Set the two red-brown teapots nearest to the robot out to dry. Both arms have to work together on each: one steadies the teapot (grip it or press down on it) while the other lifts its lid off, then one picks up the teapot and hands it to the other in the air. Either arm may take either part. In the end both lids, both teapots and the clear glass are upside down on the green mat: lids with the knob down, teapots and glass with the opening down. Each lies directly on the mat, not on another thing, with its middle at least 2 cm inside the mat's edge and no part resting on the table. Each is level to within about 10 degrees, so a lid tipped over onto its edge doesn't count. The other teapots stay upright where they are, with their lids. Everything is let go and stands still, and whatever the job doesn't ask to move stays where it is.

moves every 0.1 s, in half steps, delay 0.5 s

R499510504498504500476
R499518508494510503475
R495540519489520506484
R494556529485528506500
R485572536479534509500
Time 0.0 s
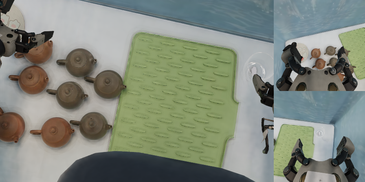C577 R582706308508559581600499491121e564700187 L439699340539556573589498454120e426696224

R486580540477538511500
R482574541479536511500
R483566537481532509500
R486544528487522506500
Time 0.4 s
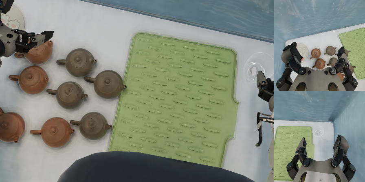C577 R583713311518565574597500476097e561701193 L439699340539556573589498454120e426696224

R491528522493512505500
R495510511498506502500
R499502504
hold
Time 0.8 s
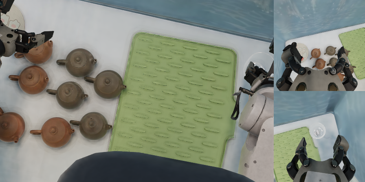C577 R582729317532576556587500451097e553700205 L439699340539556573589498454120e426696224

hold
hold
R503508506
R505516509
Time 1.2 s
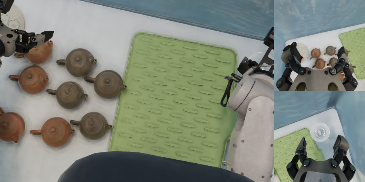C577 R580732320533579552584500446097e551699211 L439699340539556573589498454120e426696224

R508532513
R510540517
R510542515
R510536515
R507522509
R505512505
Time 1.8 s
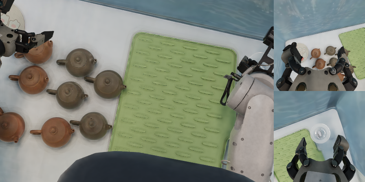C577 R581735322533578552584500446097e551699212 L439699340539556573589498454120e426696224

R503504504
hold
hold
hold
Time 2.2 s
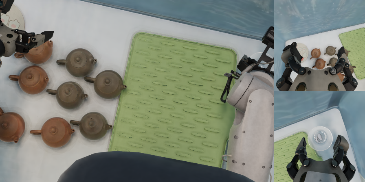C577 R583742324533579552584500446097e551699214 L439699340539556573589498454120e426696224

R500500500500500500493 L506500497499502496493
R500500500500500500493 L512502496499502494493
R500500500500500500486 L521506491496504486486
R500500500500500500486 L533508487493508479489
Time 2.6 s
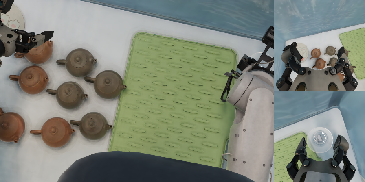C577 R583743325533579552584500446097e551698214 L439699340539556573589498454120e426696224

R500498500500500500486 L542510482490512473492e487498494
R500496500500500500486 L550510481489514467500e483498492
R496478501498500500486 L555514478489514465500
R494458501500500500493 L559514475486514462500
R487428506502500502493 L563512475486516460500
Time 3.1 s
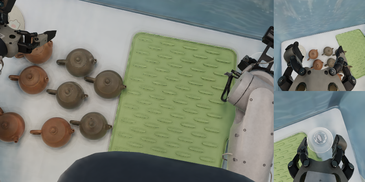C577 R583743325533579552584500446081e551698214 L443699338547553570586489450106e426696223

R480414505503500506493 L563514475488516461500e491498491
R466416505507500519490 L563512475488516461500e487498492
R456430500506502529490 L561516473486516462500
R445452494506502544490 L561514475486516462500
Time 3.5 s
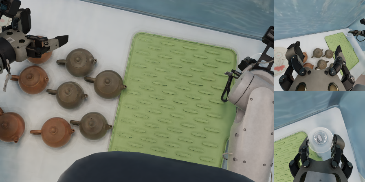C577 R582739324533579551584500446077e551698215 L455700334567543561574464444104e425696222

R436464491510502553490 L563512477486516460500
R437476487508504557490 L565510476488516461500
R435482483506504558490 L565510476488516461500e501500508
R433482483506504558490 L565510476488516461500e497500510
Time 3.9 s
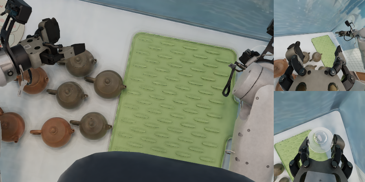C577 R576725324523582552583511446077e550697217 L467701329583526549554441440104e426696222

R433480483507504560490e497506478 L561512477489516463500
R433482483507504560490e504510473 L560510479490512469500
R443488480506504554490 L562508481490510473500
R439486483506504556490 L560506483493508481500
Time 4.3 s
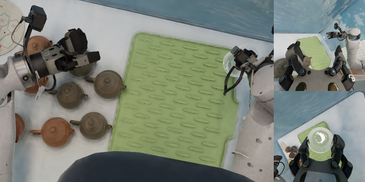C577 R562720322490582556571545446077e545697217 L480702324593503538527424441104e429697223

R433484483506504558490e472502474 L559506488496506486500e518500510
R433484483505502560490e477502469 L553502490499504492500e517500504
R464500485501500534490e496506474 L533502493e512500502
R491506493499502510490e510506482 L512498498e506500501
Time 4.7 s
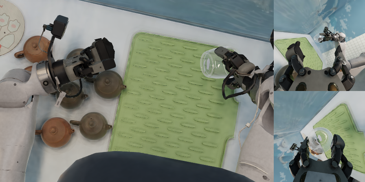C577 R548715319459568561545573449077e542697214 L492704320594484530504417445104e431697225

R472494490501502524490 L520500499
R470492490501500522490e497502480 L520502497e512500498
R485502494499500510490e514506482 L512498498e508500499
R481498493502500516490 L512500500
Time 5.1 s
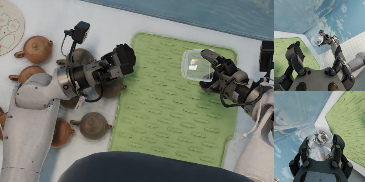C577 R536712317439547564514586451077e537698210 L501705318594479527497415447104e435697225

R481498493500500516490e504504483 L512500498e508500499
R468496490502500526490 L520500497
R472496490503500524490 L518500497
R475500492501500520490 L516500498
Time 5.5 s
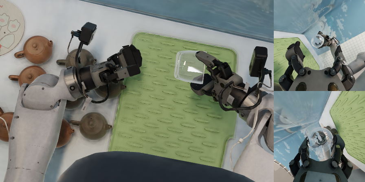C577 R533710316435539565505588452077e536698207 L504705317594479527497416447104e437697225

R487498496499500510490e512506484 L508500499
R493498497e520506485
R497506494
R497502496
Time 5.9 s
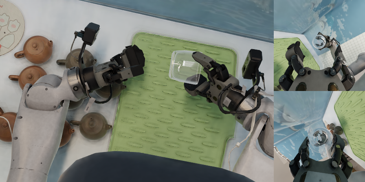C577 R528709315430527566491588454077e537699204 L507706317594479527497416447104e438697225

hold
hold
hold
hold
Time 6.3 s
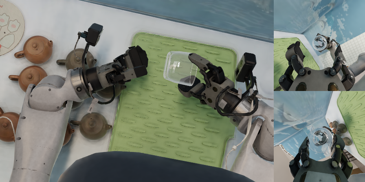C577 R526709314429524567487588454077e537699202 L507706317594479527497416447104e439697225

L508500499
L518500497
L538500495
L551502493
L559502489
L559502489e514498500
L547500491e500500502
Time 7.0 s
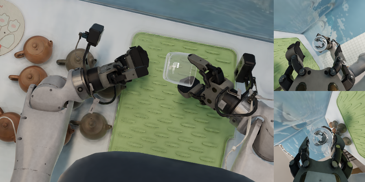C577 R526709314429524566487588454077e537699202 L509706317594479527497416447104e441697225

L533504491
L516504498
L508502499
Le484502502
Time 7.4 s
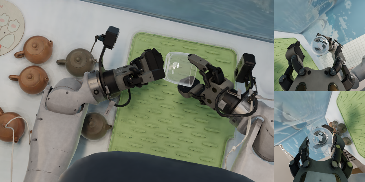C577 R526709314429524566487588454077e537699202 L520706315594479528497416446104e445696225

Le482502503
L498504498
hold
hold
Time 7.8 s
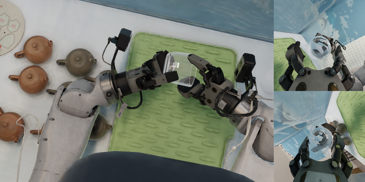C577 R526709314429524566487588454077e537699202 L525707314594479527497416446104e445696225

hold
hold
L500500500500500500493
L500500500500500500493
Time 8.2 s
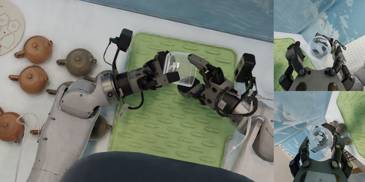C577 R526709314429524566487588454077e537699202 L525707314594479527497416446104e444696225

L500500500500500500486
L500500500500500500486
L500500500500500500486
L500500500500500500486
L500500500500500500486
L502500500500500500486
L502500500500500500493
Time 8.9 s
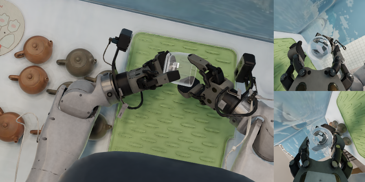C577 R526709314429524566487588454077e537699202 L525707314594479527497416446089e444696225

R500500500500500500523 L500500500500500500493
R502500500500500500523 L500500500500500500493
R502500500500500500517e517504493
Re517504493
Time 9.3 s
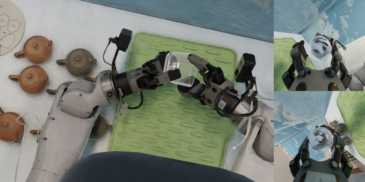C577 R526709314429524566487588454077e537699202 L525707314594479527497416447083e444696225

R510506499 L498500500
R520504497 L496500501
R535504493e543508488 L487502506501500506490e472502504
R547506489e554510484 L481504509502500512490e464502505
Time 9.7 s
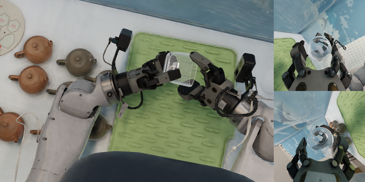C577 R526708314429523567486588455098e538699202 L525707314594479527497416447083e444696225

R546512479 L476510514506500527490
R540510472 L478516517508500539490
R525502464 L477520522511502549490
R512500460 L481522523512502555490
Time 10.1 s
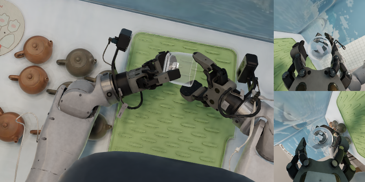C577 R529708314429522567485588455098e542700200 L524707315594481527498415447083e442696226

R503500461e516500455 L484520529514502557490
R501500465e520500457 L486516528514502557490
R500506474 L486518528512502557490
R500504484 L488516528514502557490
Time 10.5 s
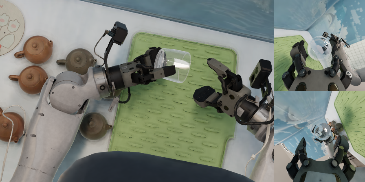C577 R536709309429523566487588455098e548701196 L519712318596506527520420444083e436696227

R501502494 L486518528514502557490
L486518528512504557490
Re519500491 L486518528512504557490
Re521500491 L488518530512502557490
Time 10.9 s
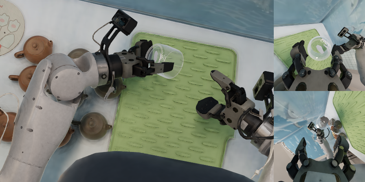C577 R536708302429523566486588454098e550701189 L516719324586543528550439439083e432696233

R500504498 L490528528511502551490
L494532527509502545490
L499546520504502530490
L503554520505502518490
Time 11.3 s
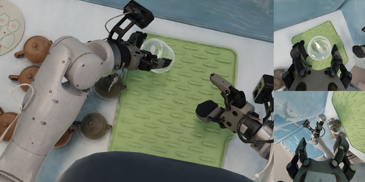C577 R536708301429523567486588455098e550701188 L512724329562572532569470434083e433693243

L500558514501500510490
L505552509
Re511500494 L505536507
Re513500494 L503526504
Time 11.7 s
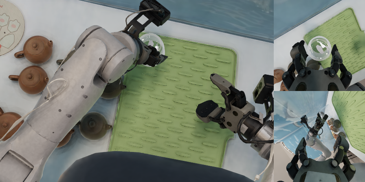C577 R536708301429524566487588454098e552701187 L510731334537586536574496433082e436690251

L502512502
L504504499
hold
hold
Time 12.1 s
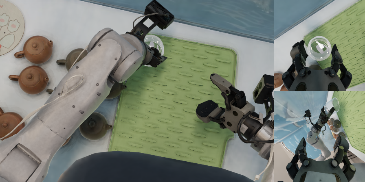C577 R536708301429523567486588455098e553701187 L510742337533587536574500433082e438689253

hold
hold
hold
hold
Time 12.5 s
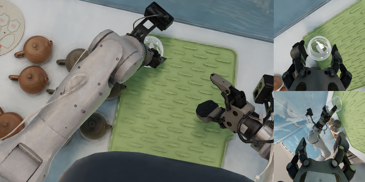C577 R536708301429524566487588454098e554701186 L510744337533587537574500433082e438689253

hold
L500500500500500500522
L500500500500500500522
L500498500500500500517
L500496500
L500476500
L500458500
L489438494
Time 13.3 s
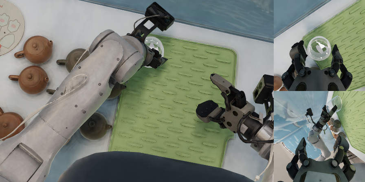C577 R536708301429524566487588454098e554701186 L510744337533587537574500433100e439689253

L473432484
L448444461
L429460442500502498500
L410484422500504500500
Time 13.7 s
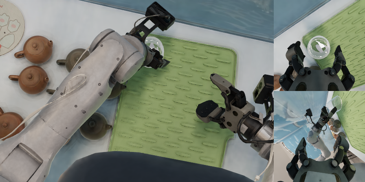C577 R536708301429524566487588454098e554701186 L511740336533587536574500432103e437689252

L401496415500504500500
L398506408498506502500e382494424
L396508410498506502500e376476423
L394508410500506502500
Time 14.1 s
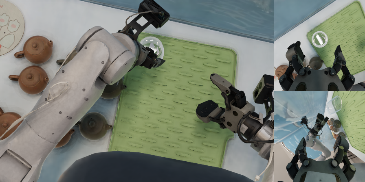C577 R536708301429524566487588454098e554701186 L502728329534587536573500432103e429690248

L396508408498506502500
L396510406498506502500
L396508408498506502500
L400516409498506502500e413408401
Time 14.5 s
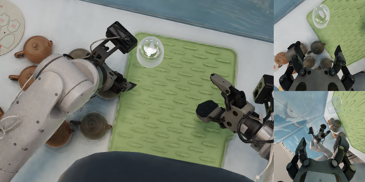C577 R536708301429524566487588454098e554701186 L483727313536586535570500429103e410690233

L405520415e432404405
L421530427497502505500
L435534441
L458530462
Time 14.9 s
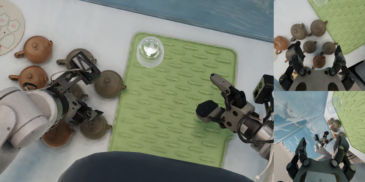C577 R536708301429524566487588454098e554701186 L464728296538586534567500426103e390679215

L470524474
L486512488
L493506493
hold
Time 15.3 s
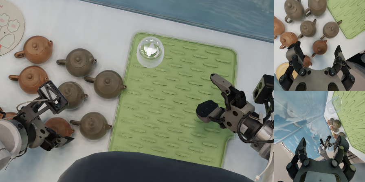C577 R536708301429524566487588454098e554701186 L449732283538586534565501424103e380665199

hold
hold
hold
hold
